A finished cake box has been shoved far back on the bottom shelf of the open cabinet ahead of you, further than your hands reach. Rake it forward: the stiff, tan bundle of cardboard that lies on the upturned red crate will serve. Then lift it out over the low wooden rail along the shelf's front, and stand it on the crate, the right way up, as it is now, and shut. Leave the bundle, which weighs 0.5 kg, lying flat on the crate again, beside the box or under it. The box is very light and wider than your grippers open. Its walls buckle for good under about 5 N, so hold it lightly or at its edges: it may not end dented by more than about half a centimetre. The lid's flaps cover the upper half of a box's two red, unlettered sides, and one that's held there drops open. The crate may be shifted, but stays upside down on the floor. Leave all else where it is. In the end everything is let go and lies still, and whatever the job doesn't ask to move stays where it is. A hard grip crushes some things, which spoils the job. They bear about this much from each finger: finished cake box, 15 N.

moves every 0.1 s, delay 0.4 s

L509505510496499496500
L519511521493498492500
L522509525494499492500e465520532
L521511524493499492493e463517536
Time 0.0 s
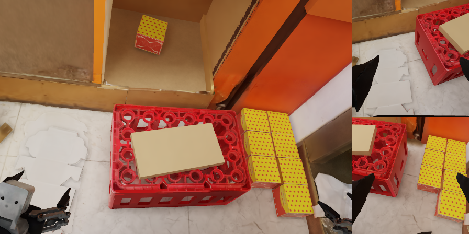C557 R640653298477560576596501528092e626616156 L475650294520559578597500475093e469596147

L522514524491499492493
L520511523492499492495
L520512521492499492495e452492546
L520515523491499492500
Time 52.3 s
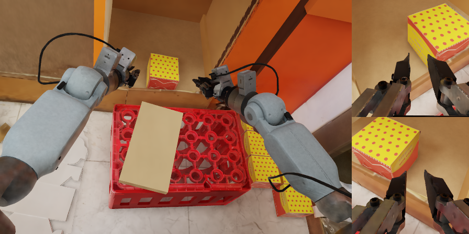C557 R565687402457557570585500553020e636632268 L515687401541557571587500451021e459620263

R502500500 L502498501
L502499501
hold
hold
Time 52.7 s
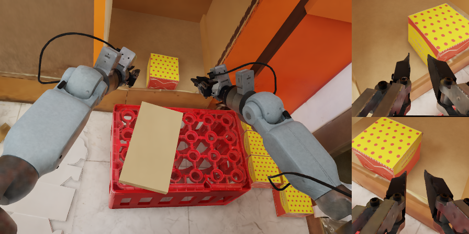C557 R564687402457557569585500553020e636631269 L515687402541557571587500450021e460620263

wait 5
R496511510 L503511509500501501500
R492522519 L507522519
R493520514 L503519514
R495521514 L499521513
R494523518 L500523518
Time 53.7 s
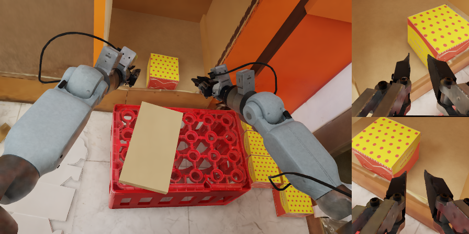C557 R564688404457557570585500553020e634630270 L516688403542556571586500449021e462620266

R494519514 L503520514
R496518510 L498518511
R496516511 L497517511
R494514509 L501515509
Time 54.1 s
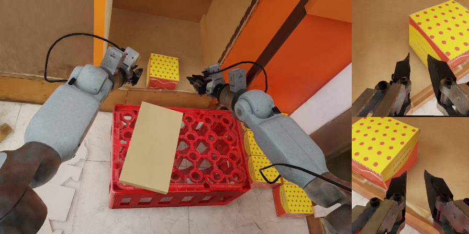C557 R561696411456556570585500553020e627628276 L520696410542556571586500449021e471620273

R495512507e484487515 L498513507
R498510506e487487514 L496511506
R499507503 L496508503
R496503501 L499505501
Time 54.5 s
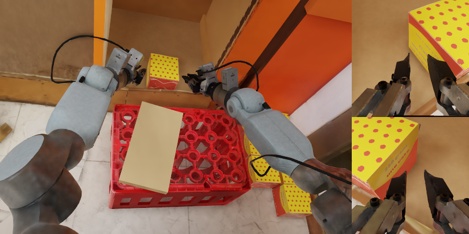C557 R559701415456557570585500553020e619624282 L522701414542556571586500449021e481618280

R493502500 L501503500
R491500500 L506501501
R491500500 L506500501
R492500500 L505500501
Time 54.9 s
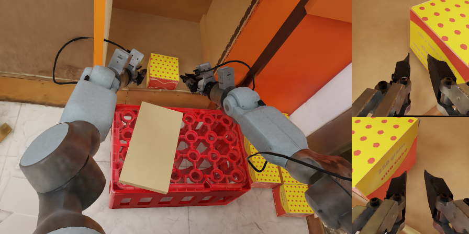C557 R559704417457558570585500552020e614621286 L522704416541557571586500449021e489616285

R493500500 L504501500
R495500500 L503501500
R496500500 L502501499
R496499500
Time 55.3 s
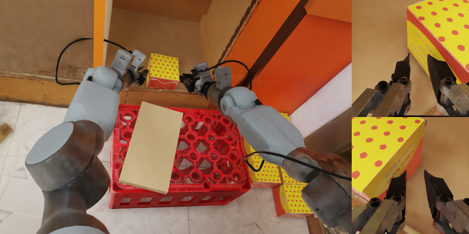C557 R556705417457557569585500553020e613620287 L524704417541557571586501449021e490616285

R496499499
R495499499
R496499499
R497500499
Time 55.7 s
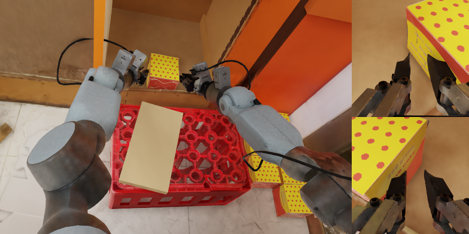C557 R556705417457558570585500552020e612620287 L524705417541557571586501450021e491616285

R497500499
R497500499
R498500500
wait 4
R498494500 L501494501
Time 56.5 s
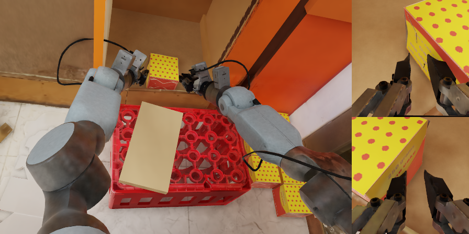C557 R555705417457558570585500552020e612620287 L524705417541557571586501450020e490616285

R498488500 L502488501
R499483501 L504482502
R501481502 L506478502
R501477502 L505474503
R501474502 L504471503
R501483502 L504480503
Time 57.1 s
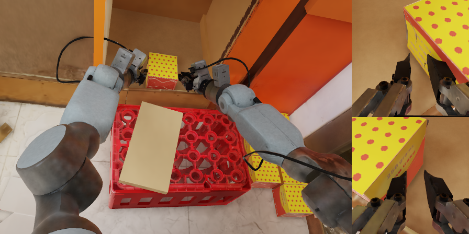C557 R555701417457558569585500553020e614621286 L523702416540558571587501450020e485617283

R501493501 L504490503
L503497501
L503497501
L503497501
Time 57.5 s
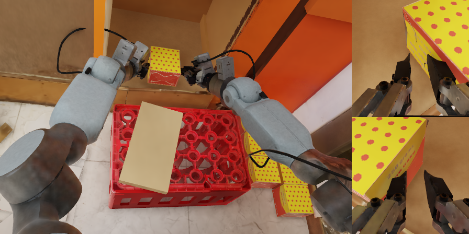C557 R555693418457557570585500553020e619621285 L524694417540558571586501450020e480617281

L503498501
L502498501
L502498501
L502499501
hold
